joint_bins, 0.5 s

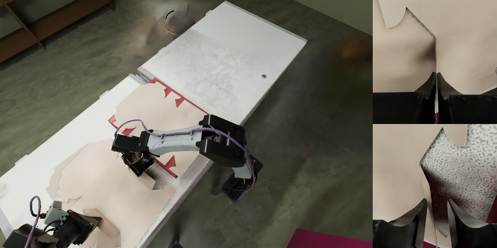R joints 35 114 77 -32 -10 36, 319 51 27, 21 35 -91, 5 -94 -35, 30. L joints 22 100 62 -44 27 10, 297 274 40, 28 -38 -88, 12 -90 42, 2. Camera 90 18 777, 29 -31 -91, -72 -69 0

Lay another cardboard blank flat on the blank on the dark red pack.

131 133 125 138 130 131 83 128 127 128 128 128 128 0
